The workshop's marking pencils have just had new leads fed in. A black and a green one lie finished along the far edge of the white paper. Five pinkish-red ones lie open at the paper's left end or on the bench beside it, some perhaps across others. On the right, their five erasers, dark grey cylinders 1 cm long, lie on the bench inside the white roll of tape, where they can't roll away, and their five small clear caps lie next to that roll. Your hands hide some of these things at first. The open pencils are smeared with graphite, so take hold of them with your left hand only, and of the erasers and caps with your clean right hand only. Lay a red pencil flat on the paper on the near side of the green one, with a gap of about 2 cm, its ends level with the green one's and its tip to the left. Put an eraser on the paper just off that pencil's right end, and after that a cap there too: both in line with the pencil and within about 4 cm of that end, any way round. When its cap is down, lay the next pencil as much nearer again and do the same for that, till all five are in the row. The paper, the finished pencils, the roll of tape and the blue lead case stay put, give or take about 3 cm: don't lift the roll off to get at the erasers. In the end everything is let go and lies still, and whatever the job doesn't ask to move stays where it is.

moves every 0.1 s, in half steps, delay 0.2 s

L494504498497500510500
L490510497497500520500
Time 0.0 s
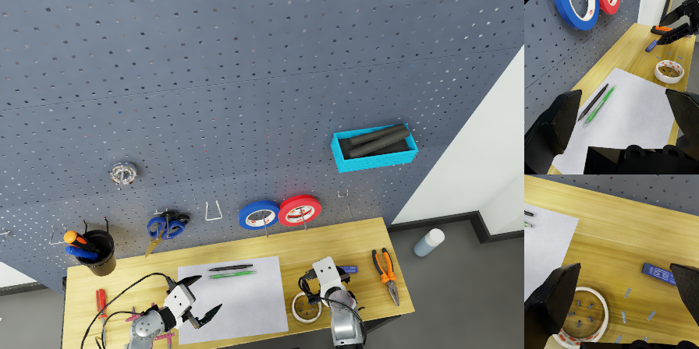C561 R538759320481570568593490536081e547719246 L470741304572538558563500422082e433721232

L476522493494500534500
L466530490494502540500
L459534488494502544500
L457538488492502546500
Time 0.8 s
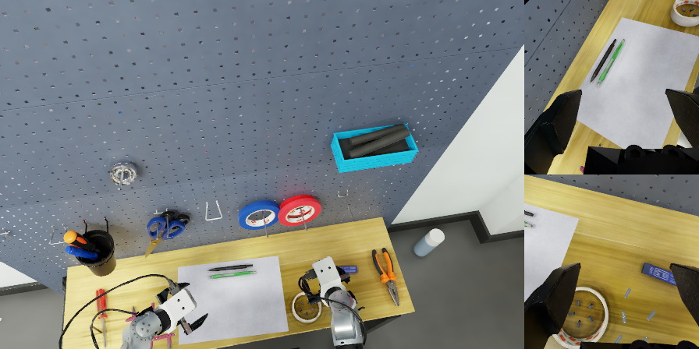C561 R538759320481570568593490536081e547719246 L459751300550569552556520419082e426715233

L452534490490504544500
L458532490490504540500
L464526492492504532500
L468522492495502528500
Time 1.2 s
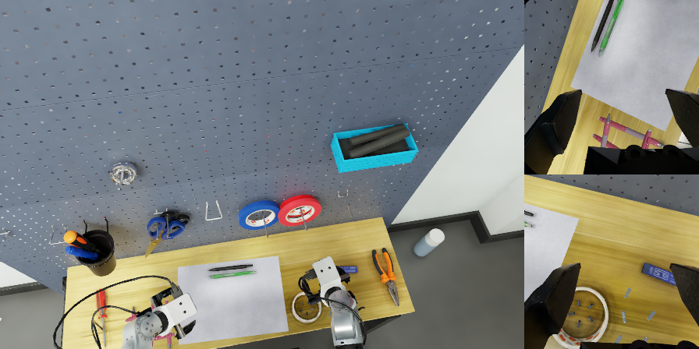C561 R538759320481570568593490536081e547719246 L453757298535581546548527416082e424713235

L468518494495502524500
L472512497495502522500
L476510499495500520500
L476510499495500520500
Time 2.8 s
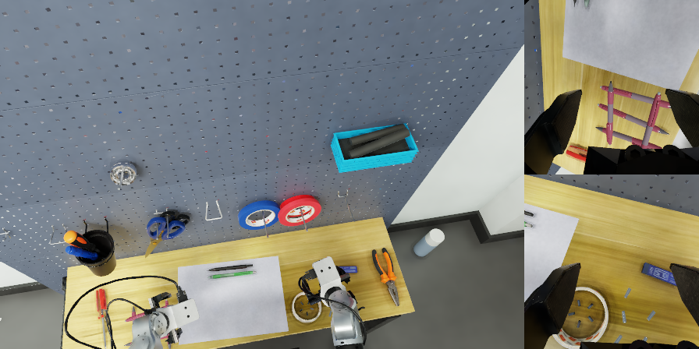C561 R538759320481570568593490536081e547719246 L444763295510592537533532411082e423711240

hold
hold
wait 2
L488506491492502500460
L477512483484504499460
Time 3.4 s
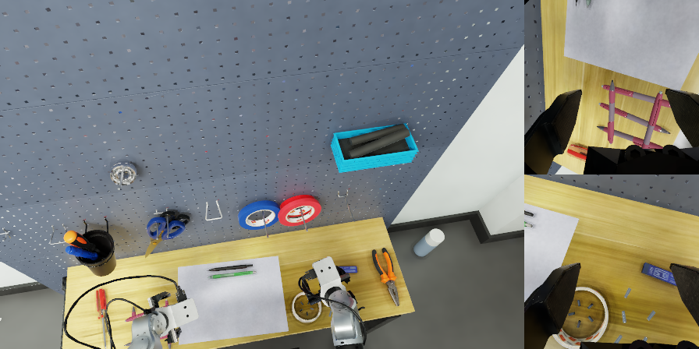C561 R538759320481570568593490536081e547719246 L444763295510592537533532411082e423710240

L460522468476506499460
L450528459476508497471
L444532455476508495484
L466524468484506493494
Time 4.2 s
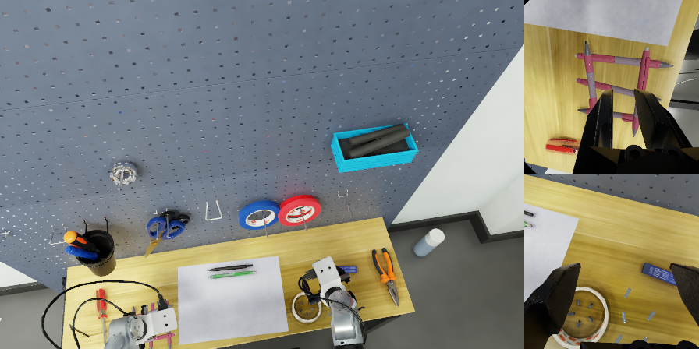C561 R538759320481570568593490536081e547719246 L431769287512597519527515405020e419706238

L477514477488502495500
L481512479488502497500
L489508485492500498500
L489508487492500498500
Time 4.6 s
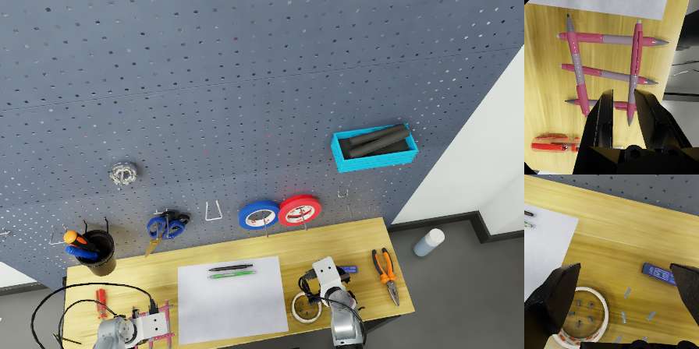C561 R538759320481570568593490536081e547719246 L426772283513598512525508403020e418705238

L489508485490502497500
L487510483488502497500
L487510483488502497500
L491508486490502497500
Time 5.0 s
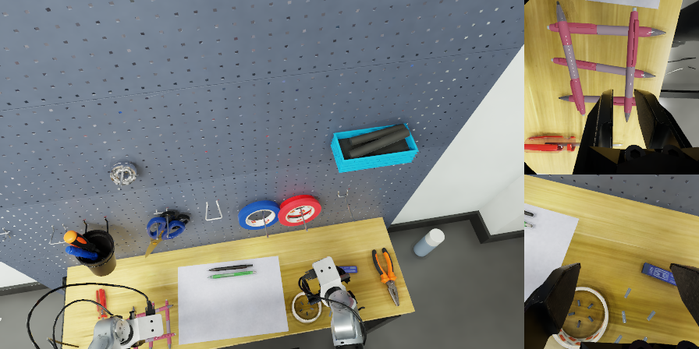C561 R538759320481570568593490536081e547719246 L424772282514599508524505403020e418705238

L497506488494500498500
L501506490
L500504494
L502504494
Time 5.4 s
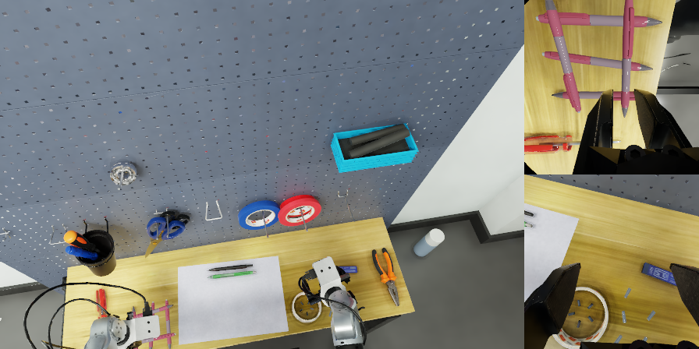C561 R538759320481570568593490536081e547719246 L422773281514599505522501403020e418705239

L502504494
L502504494
L502502494
hold
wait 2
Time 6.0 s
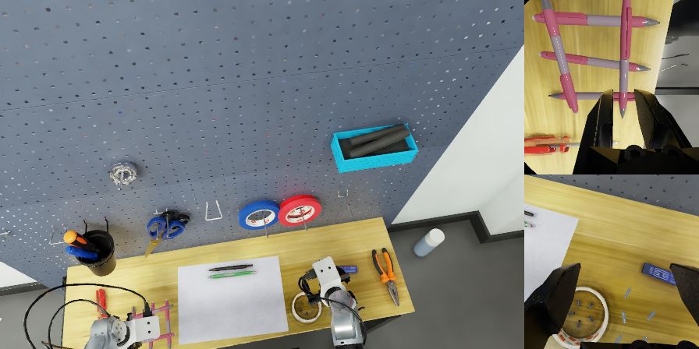C561 R538759320481570568593490536081e547719246 L422773280515599504523500403020e419705239

hold
R500502498498500498460 L502514500
R498502498494498498460 L506528500500502500500
R496506494490496495460 L506532502
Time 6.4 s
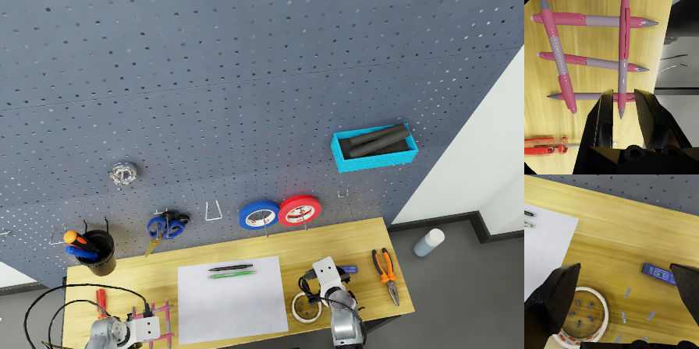C561 R538759320481571568593490536067e547719246 L423774279516599503523500403020e419705239

R494508492490496493466 L504530502
R495512488488496493478 L502522502
R493510490488494493492 L500516502
R493510490488494493500 L498508502
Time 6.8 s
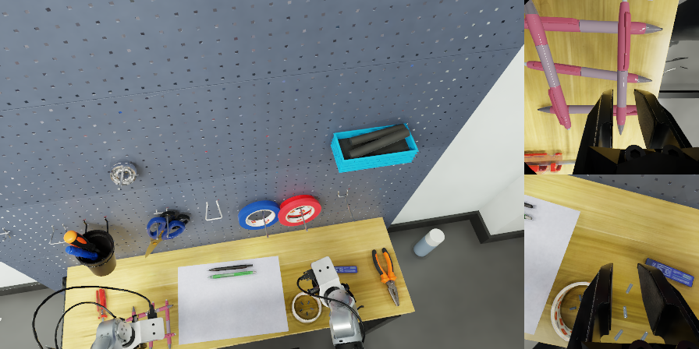C561 R538761318482574564592489538018e547719247 L425779280516599503523499403020e421708241

R495510490488494493500 L498506502
R495512488488496493500
R495512488488496493500
R495514488488496493500 L500500504500504500480
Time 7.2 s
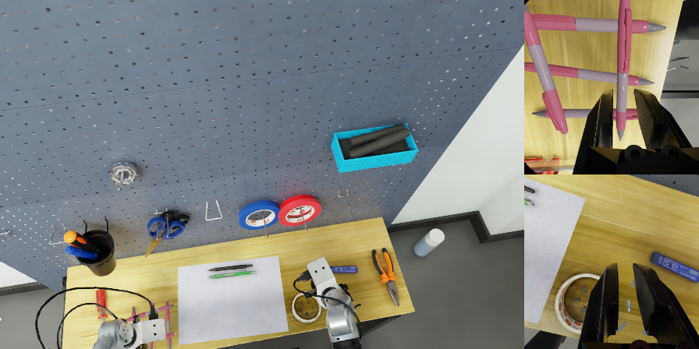C561 R537763316483579559590489541014e547718248 L424781279516599503523499403020e422709241

R495512488488494493500 L500500504500504500480
R497512488488494493500 L500500500500502500492
R497512488488496493500 L500500500500500500493
R497512488486496493500 L500488500500500500493
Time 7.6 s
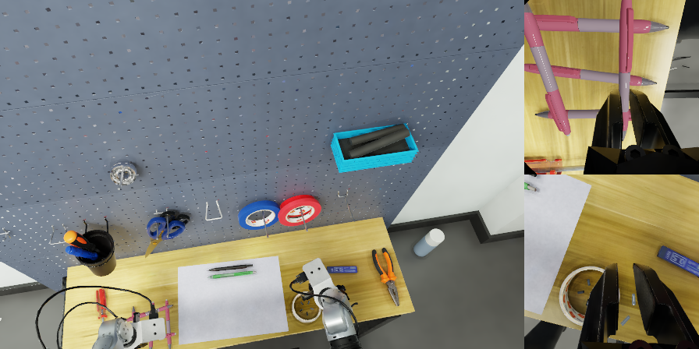C561 R535765314484583553589489545014e547718250 L424781280516599503522500402009e422709242

R497512488486496493500 L496478500
R495514486486494495500 L498462500
R497514486488494493500 L498450504
R497514488488494493500 L513452513506500498493
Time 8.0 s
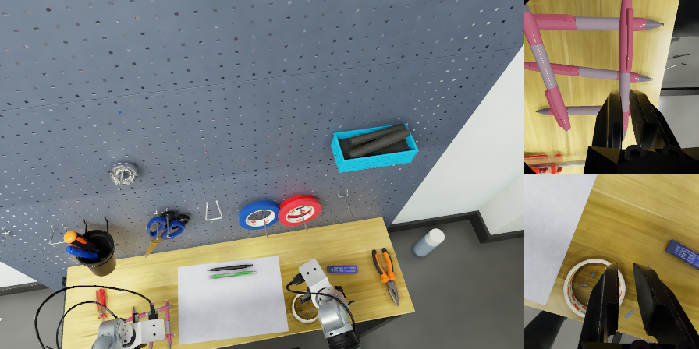C561 R534767312485587546587490548014e547717251 L424779279515599503521499402008e421707241

R497512490488496493500 L527458521510502497493
R497512490488496495500 L548476533512502497493
R499510488488496495500 L560486543512502499493
R497508490490496495500 L556494543512500501493
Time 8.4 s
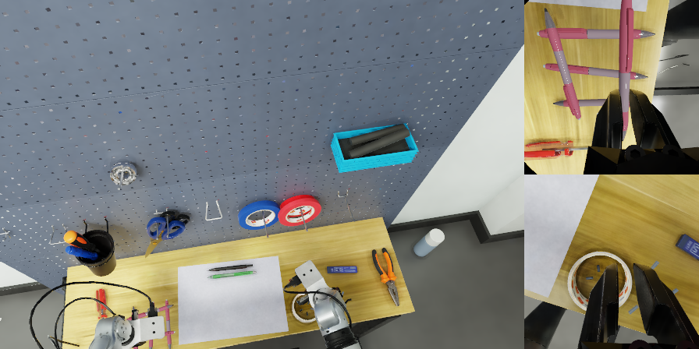C561 R533769310487591539585490552014e546717253 L427771282516599506520503402008e419705239

R498508492492498496500 L554500539512502503493
R498508492492498496500 L558502541512502503493
R496508494492496496500 L560500543512504503493
R494508494492496498500 L558502543512502503493
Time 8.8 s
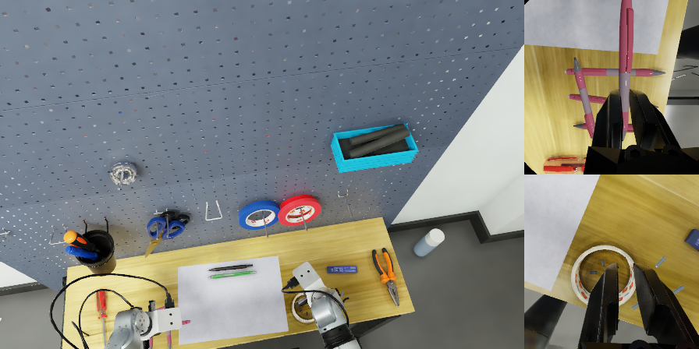C561 R533770308487593534584491554014e546716255 L437771288516598512519508402008e422708242

R496508492490496497500 L560504545512502503493
R496508492490496497500 L558504543512502501493
R494508492490496495500 L554506543512504503493
R496510492492496496500 L558506545512504503493
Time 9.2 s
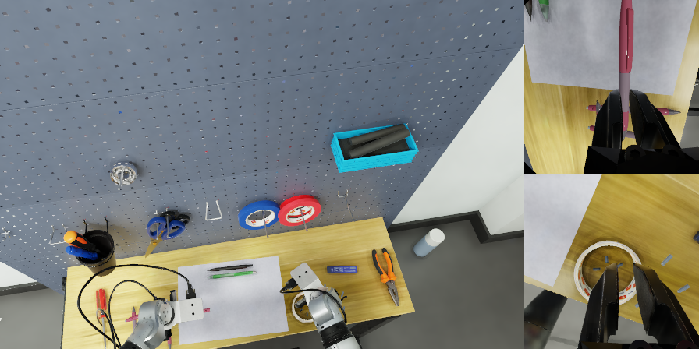C561 R532772307488595529582493556014e545716256 L449772296517597518517515403009e428712248

R496508492492496496500 L558506545512504503493
R496508492492496498500 L556508543512502503493
R494508492492496498500 L558508545512502503493
R496508492492498498500 L558508545512504503493
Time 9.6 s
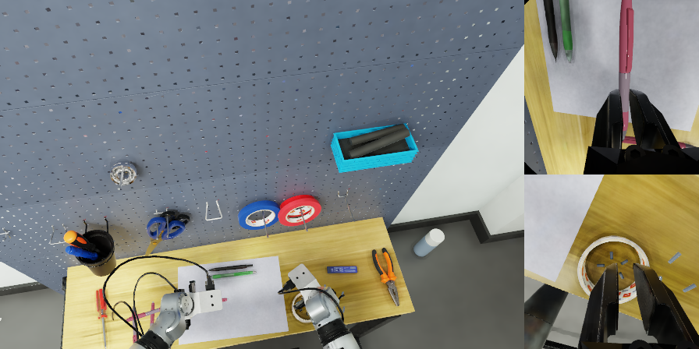C561 R531773306489596524581494559014e544715257 L461773304517595524515522404009e437715254

R496504496494498498500 L533504530510502503493
R498504498494498498500 L527504523508504502493
R498504498494498498500 L531500526510504501493
R498504496494498498500 L537502526508504500493
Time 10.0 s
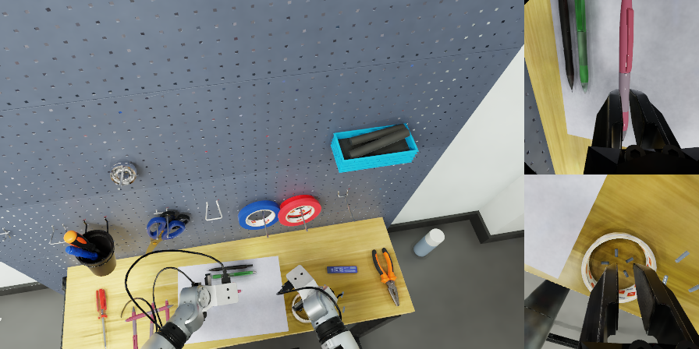C561 R531774304490597521580496560014e544715258 L468775309516594528514526405009e444716258

R496504498 L531500524508504500493
R498502498496498498500 L527498521508504500493
R498502500 L521498519508504500493
L517496513506504500493
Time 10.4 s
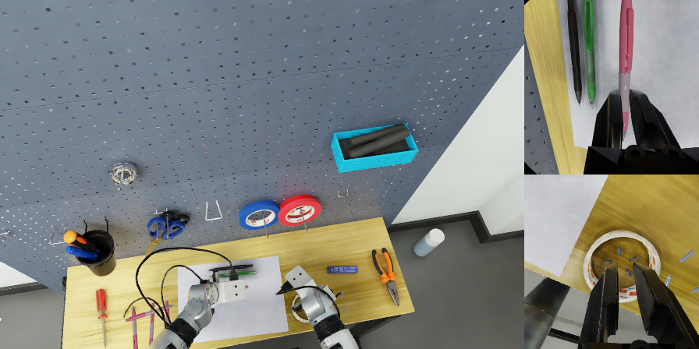C561 R530775304490598517579497561014e543715259 L473776312517593532514530405009e449716260

R500500500 L517496513506504500493
R498500500498498498500 L521494515508506498493
L523494517508506498493
R498500500496498498500 L523494515508506498493
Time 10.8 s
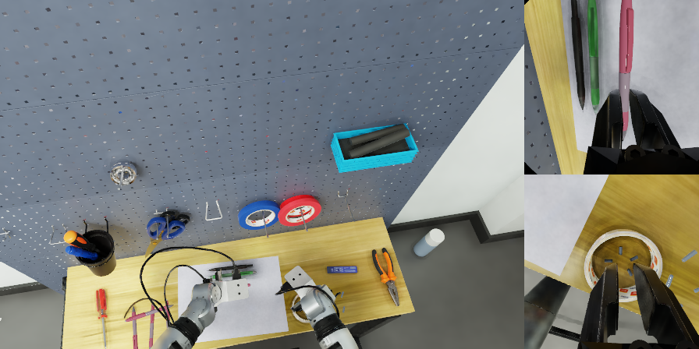C561 R530775303491598516579497561014e543714260 L475777314517593534513532406009e451716261

L519494513506504500493
L514492509
L512492509
L510490508
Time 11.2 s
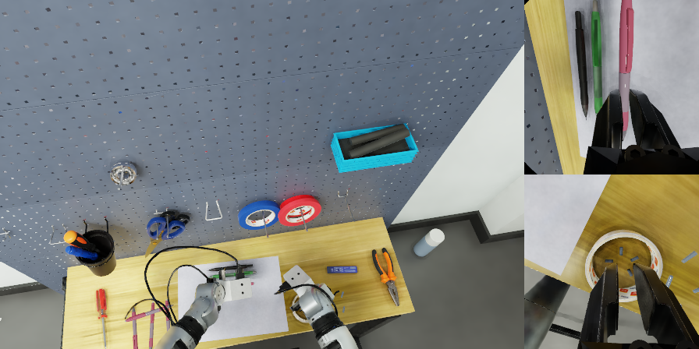C561 R530775303491598515578497562014e542714261 L477777315517592535513533407009e452715262

L510492507
L512492507
L510492507
L508494504
L504498502
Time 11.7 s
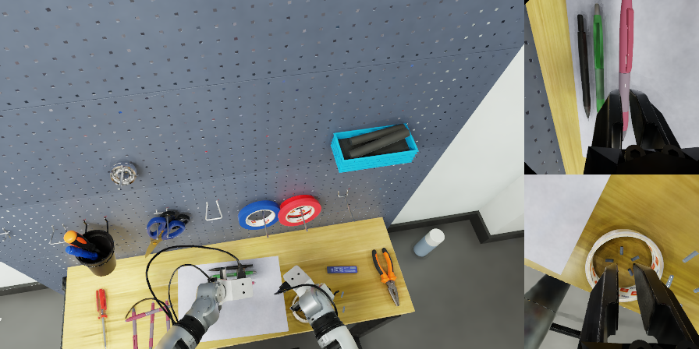C561 R530775303492599515578497562014e542714261 L477777315517592536512534407009e453715262

hold
hold
hold
hold
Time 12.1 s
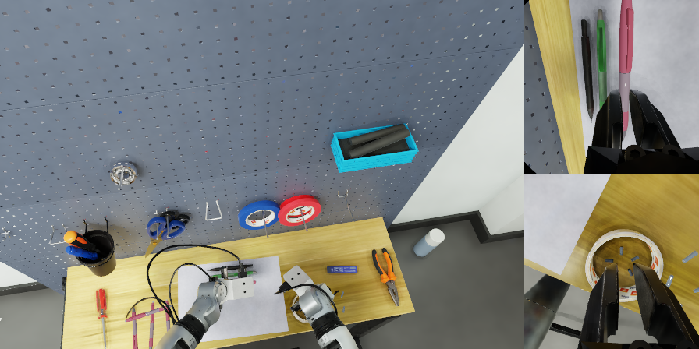C561 R530775303492599515578497562014e542714261 L478776316518591536511535407009e453715262

R498514502 L500506500
R496526504 L500512500
R498530504 L498514500
R502524504 L498512500
R502518504500502500500 L496512502
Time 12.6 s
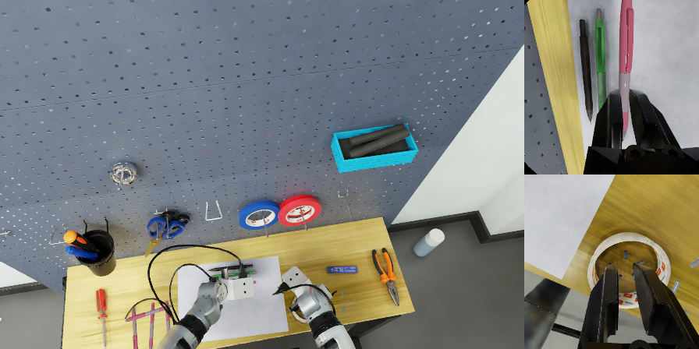C561 R529779303491599514578499562014e540714261 L478778316517591537510535407009e454715263

R500516504 L498512502
R500516504 L498514500
R500514504 L498512500
R500512502 L498510500
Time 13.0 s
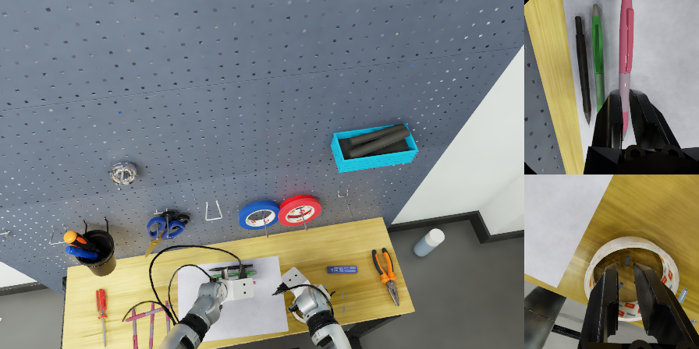C561 R529781303491599513579499562014e538715262 L478779316517591537510536407009e456715263

R500510500 L498508500
R500506500 L500506498
R500506498 L500504498
R500506498
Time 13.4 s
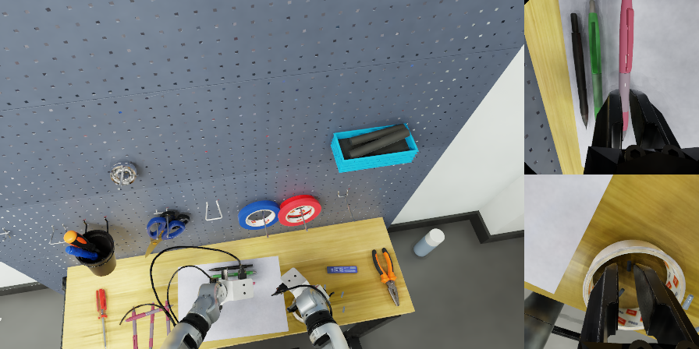C561 R528783304491599514579499562014e537715263 L478781316517591537510535407009e457714264

R500506496
R500506496500500500491 L502502500500498498514
R500506494500500500490 L502502500500498498512
R502506494 L500502500500500500508
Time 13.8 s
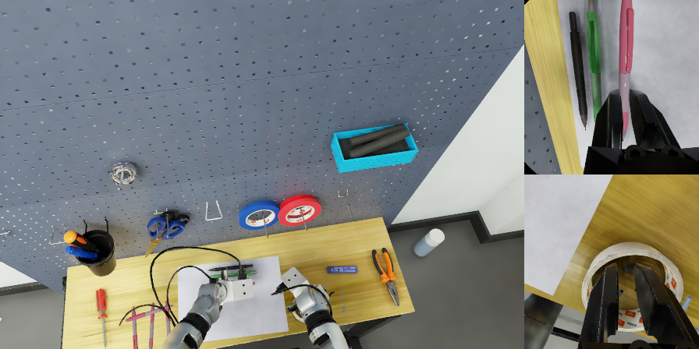C561 R528783304491599514579498562011e537715263 L478781316517591537510536407010e457714264

R502506494
R502506494
R502506494
R502506494
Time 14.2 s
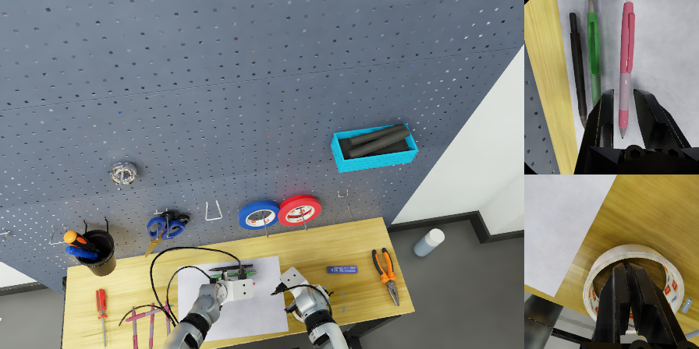C561 R528783304490598515579499562003e537715263 L478782316517591537510536407019e457714264

R504506494
R502506494
R502506494
R502506492
R502506492
R504494494 L498490496
R506484494 L498480496
R506466492 L494466492496490498500
R504452496 L487458487494482496500
R494452500502492502500 L471458484490470493500
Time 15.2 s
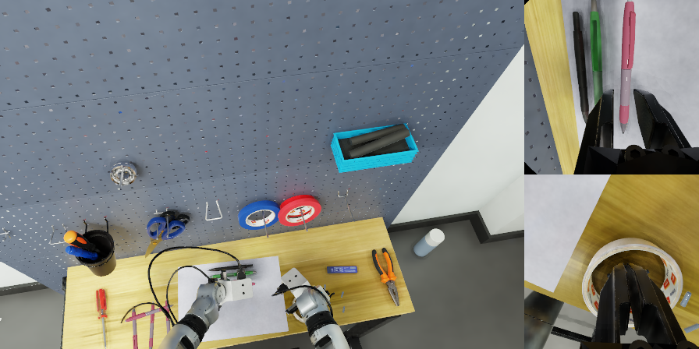C561 R529782304492599514579498561002e538715262 L477780316517591537511535407019e455715263

R484458503504484502500 L463462484489462489500
R472476509508474502500 L457472484489456489500
R465488512510468501500 L451482481489454489500
R459494518512464499500 L447488483489454489500
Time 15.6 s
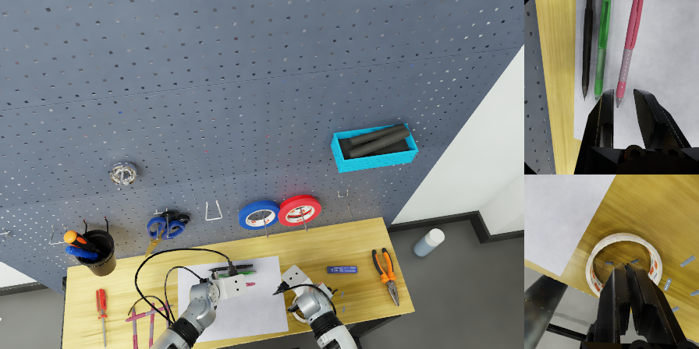C561 R528774304491598516574496567002e542714261 L471773312513593534531528409019e448716259

R459494524514462497500 L445490483489454489500
R457496524516462499500 L445490483490454492500
R457498522514462499500 L445492483490454492500
R459500522514464497500 L443492483490454492500
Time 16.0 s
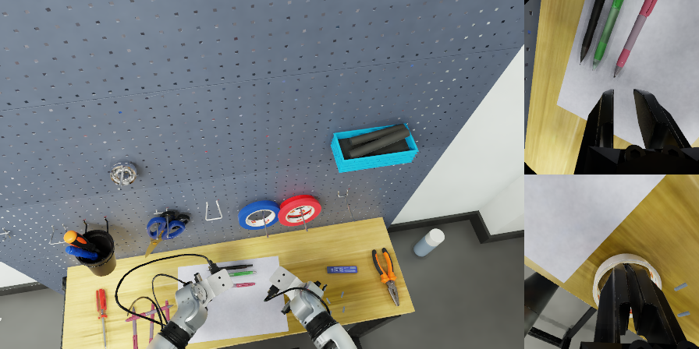C561 R521774307488597521558490581002e541713262 L462771309509595530555521419019e444717257

R457500524514464497500 L441494481490454492500
R459502524514464495500 L441496479490454493500
R461502524514464495500 L441496481492454494500
R461504522516464495500 L441496481492452496500
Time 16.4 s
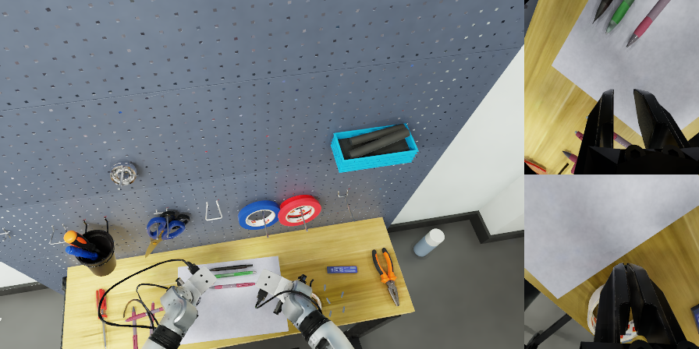C561 R515775310485596525541484590002e539713264 L454771306506596527573514433019e442718255

R461504522516464495500 L439496481492452496500
R461504524516466495500 L441498481494454496500
R465502522514470495500 L447500481494460496500
R475502517512476495500 L455502484496468498500
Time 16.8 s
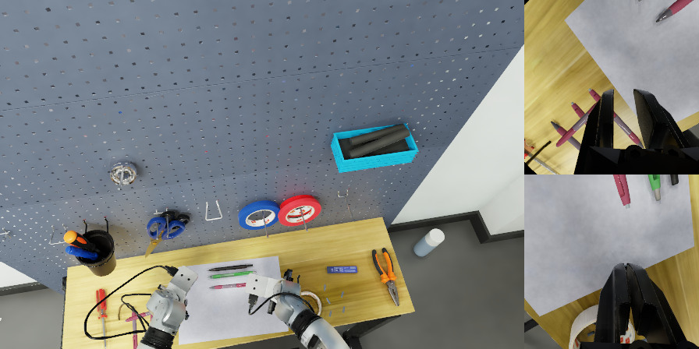C561 R508776313482594529521475595002e535713265 L445770303503597524588509454019e441718254

R479502515510480495500 L463502486496472500500
R481500515508482496500 L467502486496474500500
R483500513508484496500 L471502488496476500500
R487500511508486496500 L475502489496480500500
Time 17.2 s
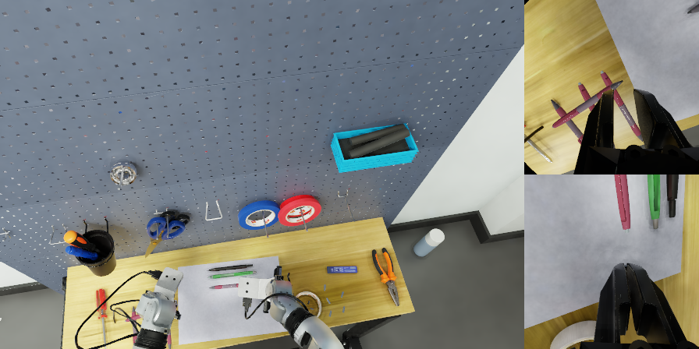C561 R503777315480593532506468595002e532713267 L439770301500598522595507471019e441718253

R488498509508488496500 L476502491498482500500
R487498511508486496500 L476500493498478500500
R485498511510484497500 L476500493498476500500
R490496509506488498500 L480500491498482500500
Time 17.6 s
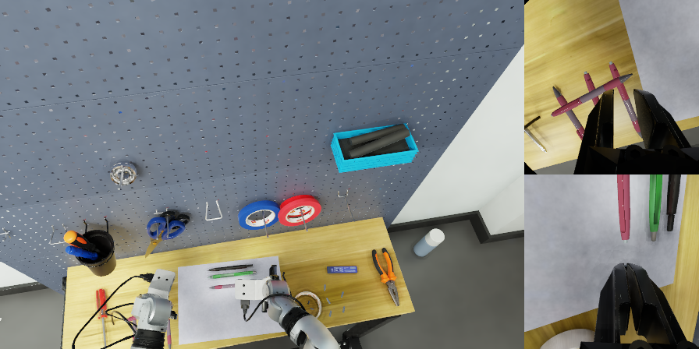C561 R501778316480592534497464593002e529712267 L436770300499598521598505483019e441718253

R494496508504494498500 L484500495498490502500
R496494506 L488500497
R498494506 L490500495
R498494506 L490500495
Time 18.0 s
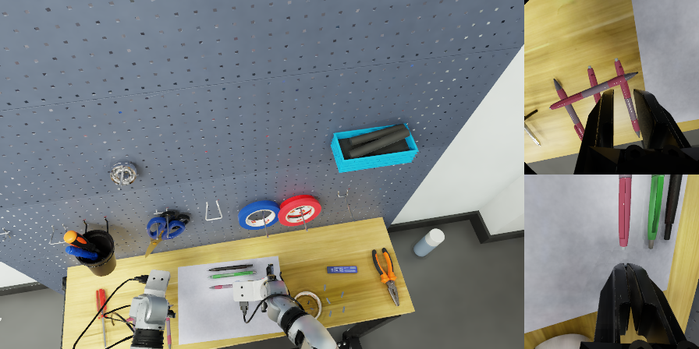C561 R500779316479591535492462592002e528712267 L435771299498598519599504489019e441719253

R500494506 L490500497
R500496506 L492500498
R500496504 L494500498
L496500498
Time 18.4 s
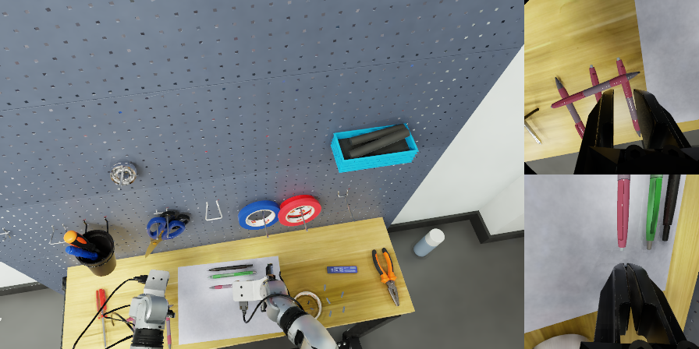C561 R499778317479591536491462592002e528712268 L434771299497598519599505490019e441718253

hold
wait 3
R500508500 L500500500500492498500
R498516498 L500500500498482498500
R500520498 L498502500498472496500
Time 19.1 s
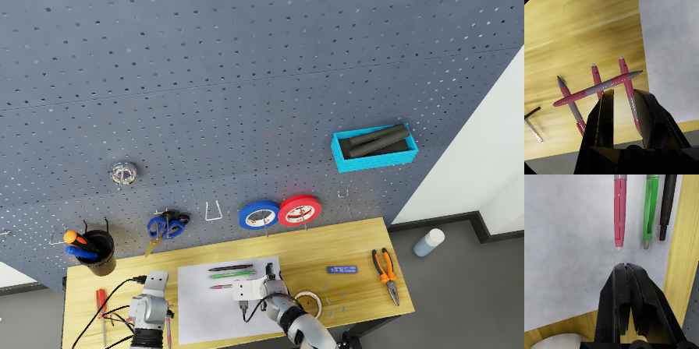C561 R499778317479591536491461592002e528712268 L434771299497598519599505491019e442718253

R498518500 L496502500496464494500
R500514500 L494502498496462494500
R502510500 L494502498496460496500
R502506500 L494502496496460496500
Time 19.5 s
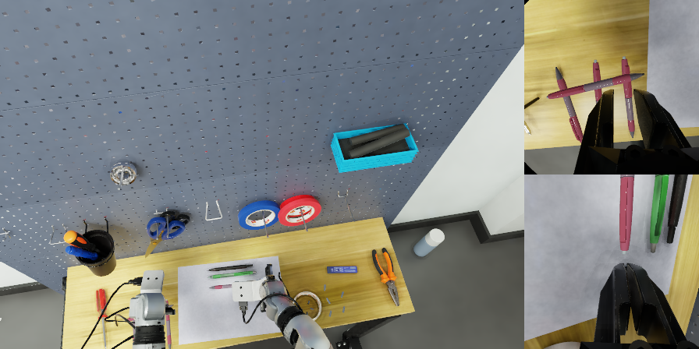C561 R499781317479591536491461592002e525712268 L433771299496598517600503508019e445719255

L494502498496460496500
R498502500500500502507 L494502498496462496500
R496500500500500502507 L496504498494462496500
R496500500500500502505 L496504496494462496500
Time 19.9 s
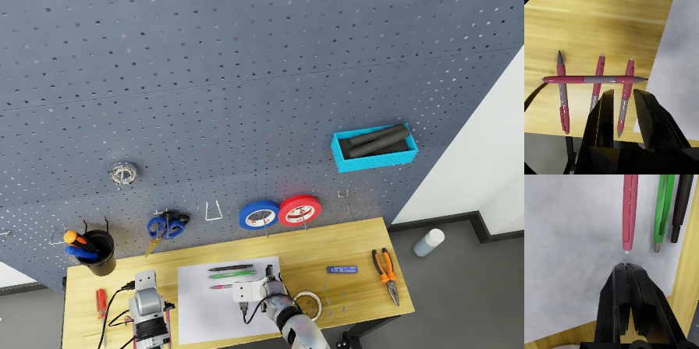C561 R500782317480591536491461592003e524712268 L432771298495599515595500532019e449718259

L496504498496462496500
R500490498 L496504498498462498500
R500480496 L498502500498464498500
R509468488496508504500 L498502502498464498500
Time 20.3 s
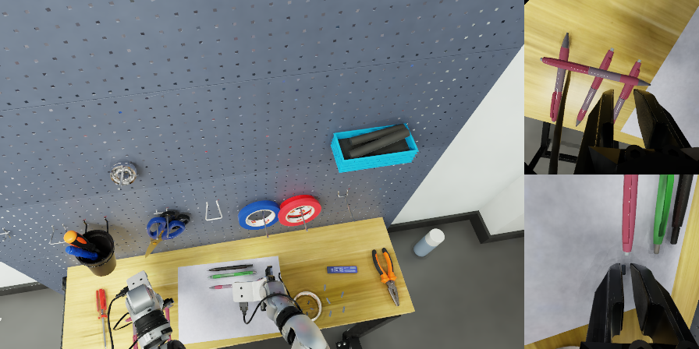C561 R500781318479591537491461592009e526712268 L431772297494599510582499557019e453715263

R515464483492516506500 L496500504498464500500e519474527
R533466482488528507507 L498502502498464500500e519472525
R541470480483536511507 L498504500496464500500
R555482481483540511500 L496504500498464500500
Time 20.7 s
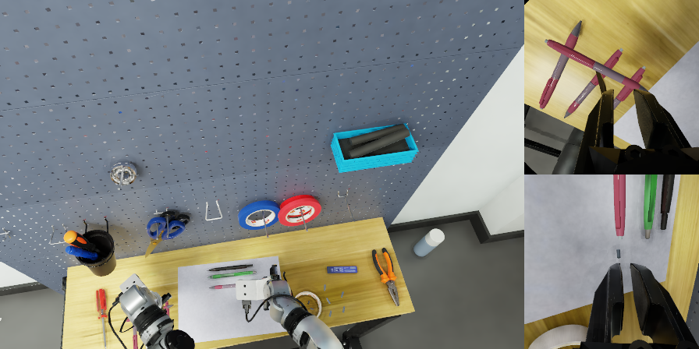C561 R503776316480591536497463593010e532712267 L431772297494599508568498573019e456712266

R557490481483540511500 L500500504498464500500
R559496483484540509500 L498498508500464500500
R563496483484542509500 L499496512502464500500
R565498483486542509500 L497498512502464502500
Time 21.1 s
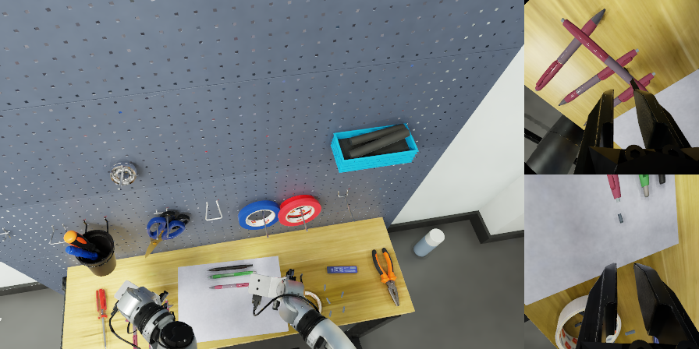C561 R512773313483593532520472594015e539712264 L430773296493600502548501588019e458708269

R567500481486544509500 L495496514504464502500
R565500483486544507500 L497496516504464502500
R567500483486544507500 L495494516504464504500
R567502483486542507500 L493494516504462504500
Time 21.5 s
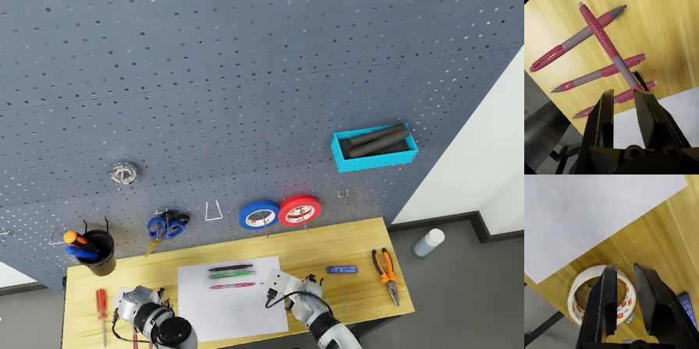C561 R523773311487595527544481588015e544712262 L430773295492600499526503596019e459706271

R571506482486544505500 L495494516504464504500
R569508481488542503500 L497492518504466504500
R563508481490538503500 L495492518504470504500
R553506485492532502500 L497492520506478504500
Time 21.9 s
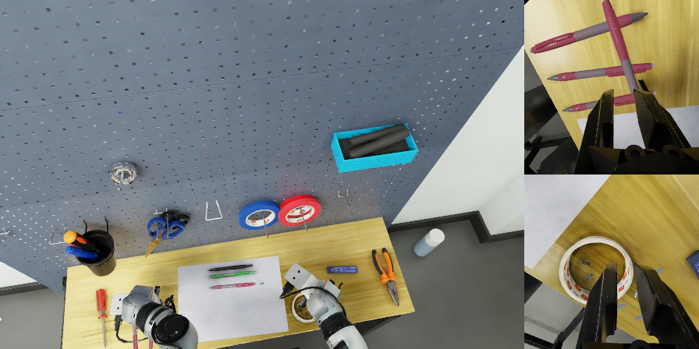C561 R534773308490597523565489575015e547712260 L429774294491600496502504600019e459704272

R545504488492528502500 L497492520506482504500
R539504488492524502500 L497490520506484504500
R535504490494520500500 L499490522504488502500
R528500493496518500500 L499490522504490502500
